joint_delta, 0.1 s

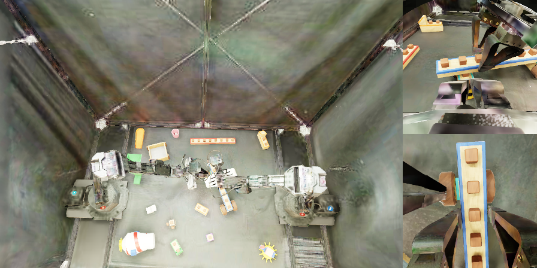R joints -7 11 22 -28 50 78, 120 -76 68, 38 11 -92, 37 -93 4, 31. L joints 19 19 37 22 -30 -15, 131 -24 63, 11 -87 -47, -99 -13 1, 0. Camera -219 11 1244, 44 0 -90, 3 -100 2

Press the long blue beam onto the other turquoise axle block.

R503498499500502499469 L502501501508500494500
